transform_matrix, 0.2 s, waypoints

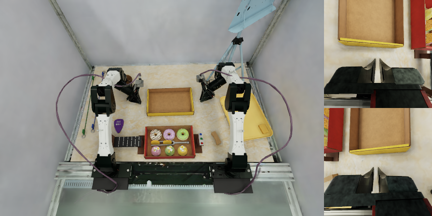R 428 -201 33, -23 78 -59, 94 1 -35, 11. L 415 188 30, -22 -78 -59, -93 -2 36, 11. Camera -162 0 960, 50 4 -87, 1 -100 -4
right matrix: 0.262 0.938 -0.227 0.428 0.628 0.013 0.778 -0.201 0.733 -0.347 -0.585 0.033; gripper: 0.011
left matrix: 0.294 -0.931 -0.215 0.415 -0.624 -0.016 -0.781 0.188 0.724 0.364 -0.586 0.030; gripper: 0.011

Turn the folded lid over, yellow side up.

right matrix: 0.307 0.922 -0.238 0.424 0.563 0.025 0.826 -0.178 0.767 -0.387 -0.512 0.037; gripper: 0.010
left matrix: 0.348 -0.913 -0.211 0.418 -0.554 -0.019 -0.832 0.169 0.756 0.407 -0.513 0.038; gripper: 0.010
